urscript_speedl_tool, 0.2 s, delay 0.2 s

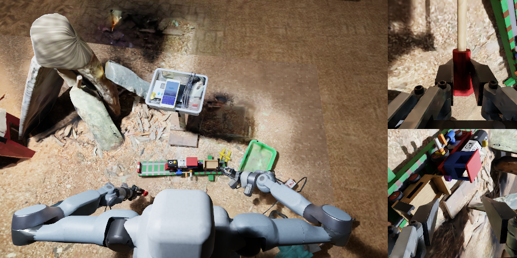R 155 1319 302, -73 57 37, -49 -82 30, 51. L -315 1417 189, 42 89 18, 45 -38 81, 18. Camera 1568, 0 92 40, 100 0 0

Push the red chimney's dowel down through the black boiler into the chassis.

speedl(in_tool([0.017, 0.025, -0.022, -0.09, -0.11, -0.44]), a=5) # right
rq_move(128) # right
speedl(in_tool([-0.093, 0.117, 0.018, -0.25, -0.04, -0.24]), a=5) # left
rq_move(255) # left
